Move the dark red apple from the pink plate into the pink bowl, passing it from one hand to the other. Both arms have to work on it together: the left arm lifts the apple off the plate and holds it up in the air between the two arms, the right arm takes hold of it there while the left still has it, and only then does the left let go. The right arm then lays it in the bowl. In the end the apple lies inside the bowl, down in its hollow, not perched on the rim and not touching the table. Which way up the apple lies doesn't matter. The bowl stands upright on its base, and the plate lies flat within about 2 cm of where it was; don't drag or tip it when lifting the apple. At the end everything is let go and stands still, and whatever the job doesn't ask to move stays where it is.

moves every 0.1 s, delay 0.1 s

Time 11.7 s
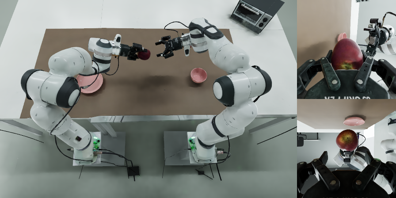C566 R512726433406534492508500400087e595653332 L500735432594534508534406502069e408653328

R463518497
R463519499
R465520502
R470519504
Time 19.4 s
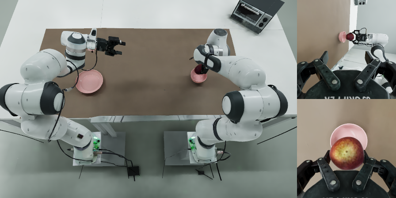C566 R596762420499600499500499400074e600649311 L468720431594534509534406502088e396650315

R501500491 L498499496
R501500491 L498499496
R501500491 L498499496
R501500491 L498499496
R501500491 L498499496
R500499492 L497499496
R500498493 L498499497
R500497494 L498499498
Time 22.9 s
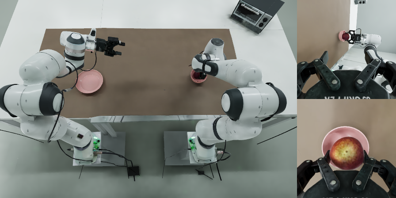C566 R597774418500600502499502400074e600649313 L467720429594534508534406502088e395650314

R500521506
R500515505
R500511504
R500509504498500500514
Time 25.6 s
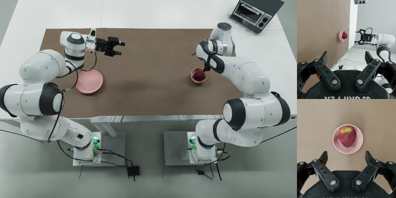C566 R597749419501600501499501400088e600649303 L467720429594534508534406502088e395650314

R498497497
R498497497
R498497497
R498497497
R498497497
R498497498
R498497499
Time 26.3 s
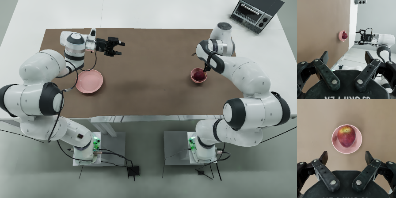C566 R597749419501600500499500400088e600649303 L467720429594534508534406502088e395650314

R498498500
R498499500
R498500500
R498501500
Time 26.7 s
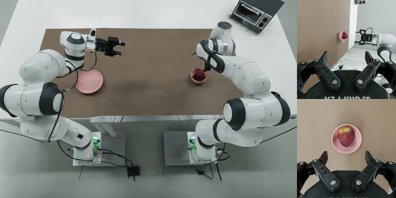C566 R597748419501600500499500400088e600649303 L467720429594534508534406502088e395650314

R498501500
R498501500
R498501500
R498501500
R498501500
R498501500
R498501500
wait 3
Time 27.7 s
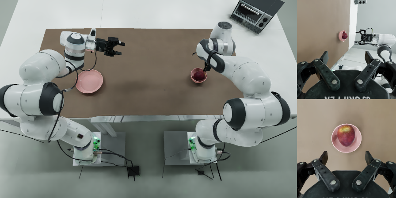C566 R597748419500600500499500400088e600649303 L467720429594534508534406502088e395650314

hold
hold
hold
hold
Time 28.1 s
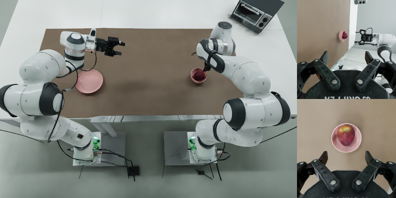C566 R597748419500600500500500400088e600649303 L467720429594534508534406502088e395650314

hold
hold
hold
hold
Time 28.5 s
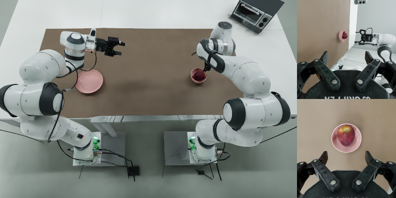C566 R597748419500600500500500400088e600649303 L467720429594534508534406502088e395650314

hold
hold
hold
hold
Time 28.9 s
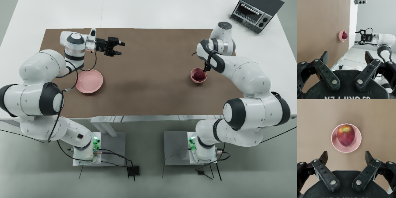C566 R597748418500600499500499400088e600649303 L467720429594534508534406502088e395650314

done
